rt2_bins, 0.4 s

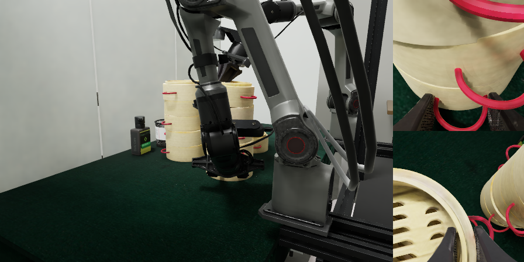R 280 55 242, 35 39 -85, 79 -62 4, 14. L 197 156 32, 33 -76 -56, -91 -41 1, 43. Camera -106 773 289, 53 -82 -22, -84 -54 0

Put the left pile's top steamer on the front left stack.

0 123 129 123 129 137 129 255 128 128 128 128 128 128 255
